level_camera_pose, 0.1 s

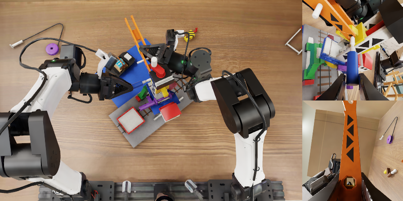R -34 710 400, -94 -12 33, -6 98 17, 22. L -79 720 278, 94 35 4, 29 -72 -63, 14. Camera 890, -1 95 31, 100 1 0
R492677350406488533494598517022 L480680320594535504529428437014

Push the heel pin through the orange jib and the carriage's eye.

R491677350406488533493598517000 L479680320593536506532429438000
